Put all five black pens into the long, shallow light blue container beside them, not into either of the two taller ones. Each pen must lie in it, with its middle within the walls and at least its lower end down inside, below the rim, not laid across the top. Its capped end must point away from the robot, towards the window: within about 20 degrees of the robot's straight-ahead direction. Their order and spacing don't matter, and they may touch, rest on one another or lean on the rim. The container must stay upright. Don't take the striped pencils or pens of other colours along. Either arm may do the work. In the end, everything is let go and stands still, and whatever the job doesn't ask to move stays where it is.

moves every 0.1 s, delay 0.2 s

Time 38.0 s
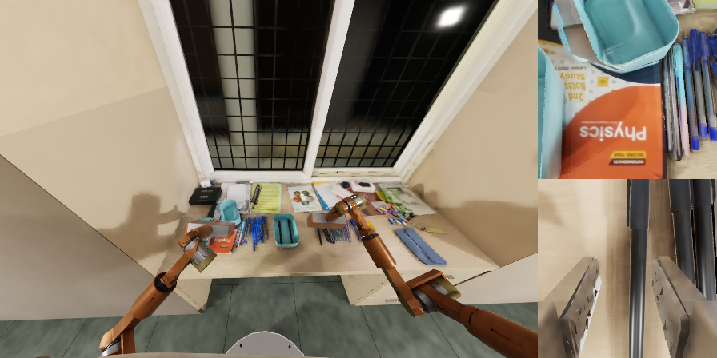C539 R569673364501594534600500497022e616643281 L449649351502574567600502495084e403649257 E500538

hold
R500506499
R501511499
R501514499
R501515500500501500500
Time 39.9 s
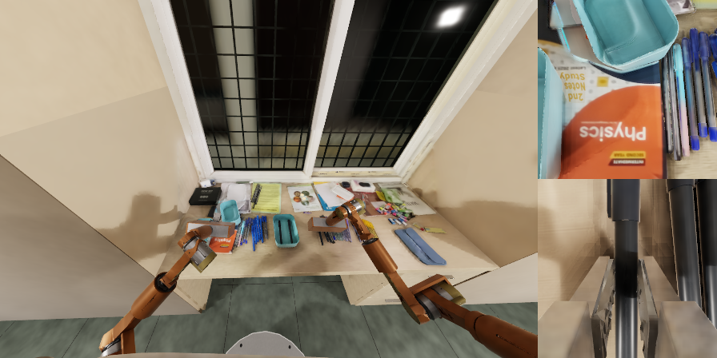C539 R571678363501594533600500496008e617643278 L449649351502574567600502495084e403649257 E500538

R487474501
R495492501
hold
hold
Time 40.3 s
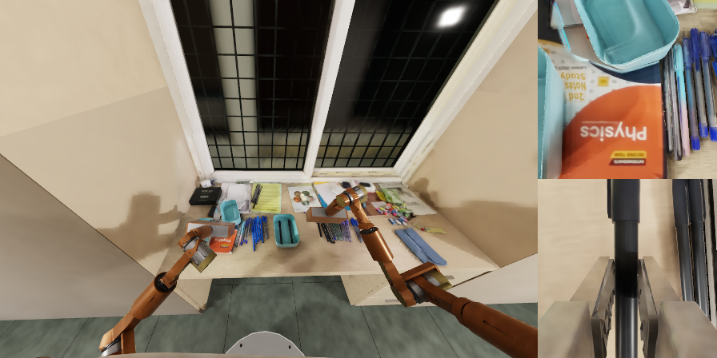C539 R565664364500594534600501497008e612640286 L449649351502574567600502495084e403649257 E500538

hold
R475502501500498500500e483499505
R417504502499493501500e446493515
R374500498500488501500e418485520
R393494494502488500500e431484515
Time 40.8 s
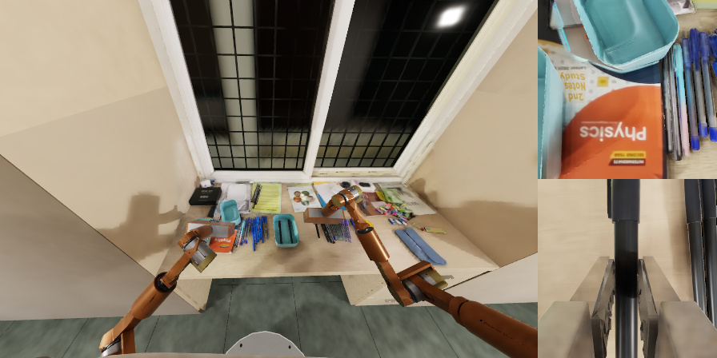C539 R558665364501594533600500498008e607640287 L449649351502574567600502495084e403649257 E500538

R451495496501494499500e468491506
R489498499
hold
hold
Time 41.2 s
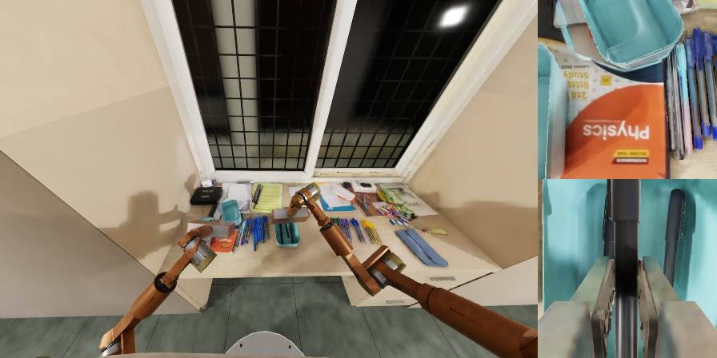C539 R524664363496594534599500511008e585635292 L449649351502574567600502495084e403649257 E500538

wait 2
R503500500500504500500e499501498
R507500499500510500500e497502496
R507500498500510500500e497501496
R503500498500505500500e499501497
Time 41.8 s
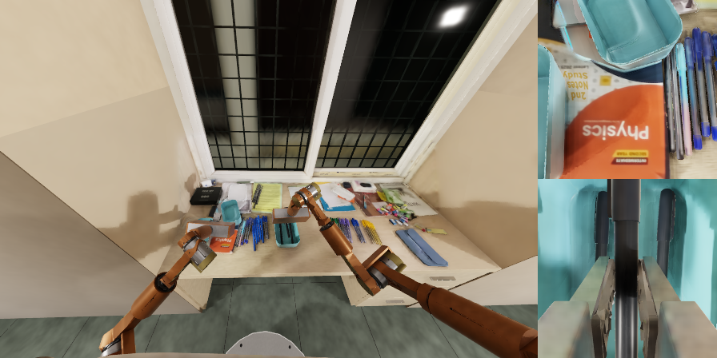C539 R525664364498594534600500506008e585635292 L449649351502574567600502495084e403649257 E500538

hold
hold
hold
hold
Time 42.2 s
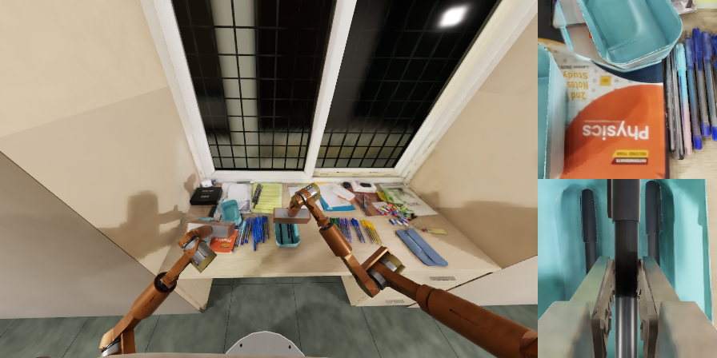C539 R527664363501594534600500499008e584636291 L449649351502574567600502495084e403649257 E500538

R500506500
R500512500
R500514500
R501514500
R501509500
R500510500
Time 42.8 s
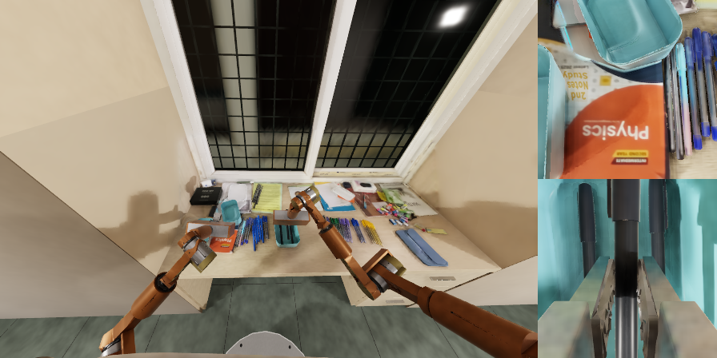C539 R526668363500594534600500499008e585637290 L449649351502574567600502495084e403649257 E500538

R500512500
R501514499
R501515500
R500510500
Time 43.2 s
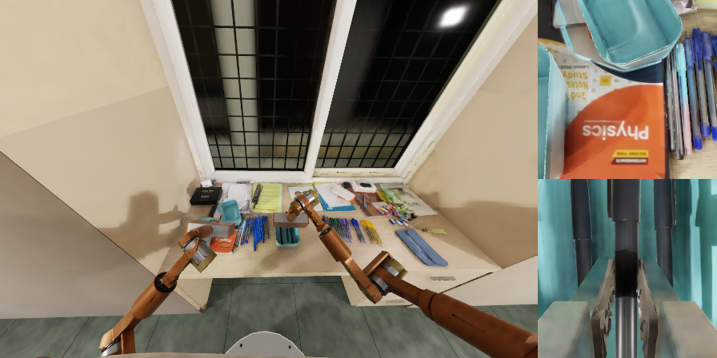C539 R526673363500594534600500499008e585638288 L449649351502574567600502495084e403649257 E500538

R500507500
R500508500e507501501
R501505500500500500508e507500502
R502502500500500500508
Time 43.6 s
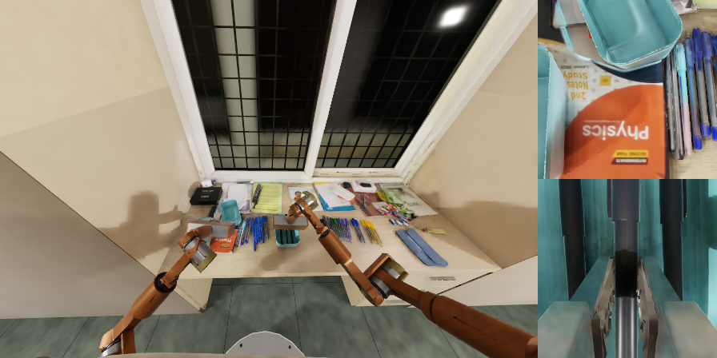C539 R526677363500594534600500499008e586639287 L449649351502574567600502495084e403649257 E500538

hold
hold
hold
hold
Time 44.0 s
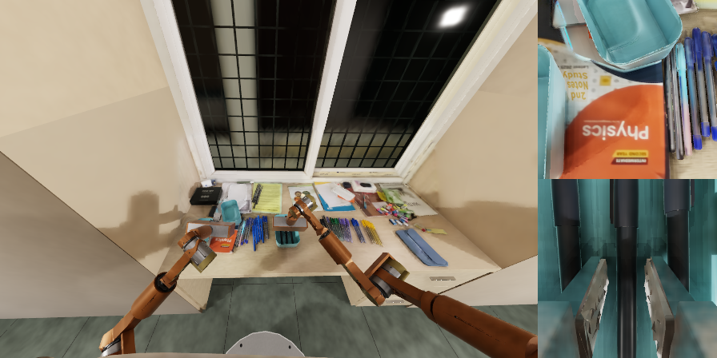C539 R526679362500594534600500499015e587639288 L449649351502574567600502495084e403649257 E500538

R500480500500500500507
R500460501500500500507
R505457502
R512464501
R509481501
